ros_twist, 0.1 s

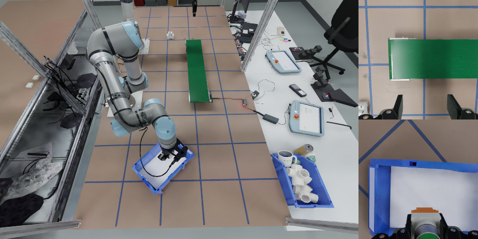R 370 -850 195, 0 0 -100, -65 -76 0, 37. L 557 259 363, 0 0 -100, 0 -100 0, 61. Camera 426 -1114 1013, 0 51 -86, 100 -1 -1

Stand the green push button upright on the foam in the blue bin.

right_twist: {linear: {x: -0.008, y: -0.003, z: -0.001}, angular: {x: 0.00, y: 0.00, z: 0.00}}
right_gripper: {position: 0.021}
left_twist: {linear: {x: 0.000, y: 0.000, z: 0.000}, angular: {x: 0.00, y: 0.00, z: 0.00}}
left_gripper: {position: 0.060}
